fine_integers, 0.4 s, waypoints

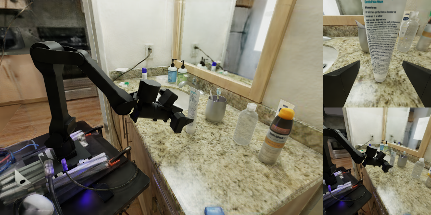R 368 -286 86, 86 -42 -30, -44 -90 0, 80. Camera -91 -579 392, 66 60 -46, 68 -73 2
36785,-28624,8579,22749,-5323,16724,7979

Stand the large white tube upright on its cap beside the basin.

32102,-26434,12130,23635,-6391,15590,7970
